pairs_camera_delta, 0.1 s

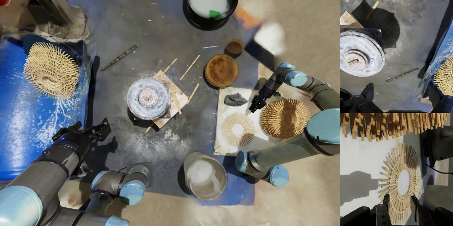R 563 -22 939, -36 79 49, -18 46 -87, 36. L -271 31 486, -7 -45 89, -100 9 -3, 88. Camera 928, 5 -5 -100

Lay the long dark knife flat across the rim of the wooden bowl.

R: position x=+13 y=-25 z=-90 rotation rx=+7.5 ry=+3.3 rz=+0.0 grip=-1
